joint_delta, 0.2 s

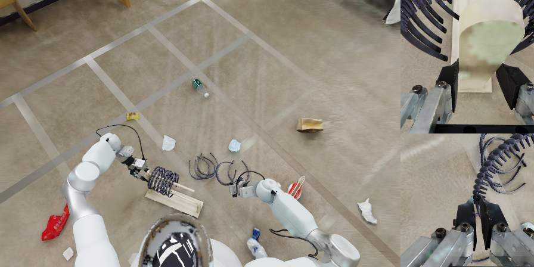R joints -32 30 -30 94 -9 0 -35, 436 -201 168, 30 47 -83, 89 18 42, 7. L joints -14 -60 101 -35 -62 -34 74, 456 232 164, -33 -56 -76, -93 34 16, 38. Camera 57 -30 1510, 45 0 -89, 3 -100 2

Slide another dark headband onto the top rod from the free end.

R456478522541584477541493 L500500500500500500500462
